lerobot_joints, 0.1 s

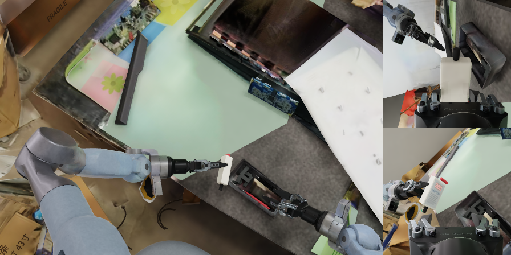R joints -3 50 -77 67 90 -3 -47, 429 -11 438, 2 92 -39, 68 -29 -67, 76. L joints 23 -32 70 -77 48 3 -49, 425 164 434, 61 -77 -20, 5 29 -96, 53. Camera 100 73 1669, 29 19 -94, 56 -83 0
{"right_j1.pos": -2.6, "right_j2.pos": 50.3, "right_j3.pos": -77.5, "right_j4.pos": 66.7, "right_j5.pos": 90.2, "right_j6.pos": -3.4, "right_j7.pos": -46.9, "right_grip.pos": 74, "left_j1.pos": 23.2, "left_j2.pos": -32.4, "left_j3.pos": 69.9, "left_j4.pos": -76.6, "left_j5.pos": 48.0, "left_j6.pos": 2.7, "left_j7.pos": -49.0, "left_grip.pos": 51}

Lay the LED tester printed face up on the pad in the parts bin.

{"right_j1.pos": -9.3, "right_j2.pos": 56.0, "right_j3.pos": -74.5, "right_j4.pos": 58.3, "right_j5.pos": 100.1, "right_j6.pos": -7.4, "right_j7.pos": -55.5, "right_grip.pos": 73, "left_j1.pos": 27.5, "left_j2.pos": -39.5, "left_j3.pos": 68.2, "left_j4.pos": -64.5, "left_j5.pos": 46.5, "left_j6.pos": 0.4, "left_j7.pos": -64.7, "left_grip.pos": 37}
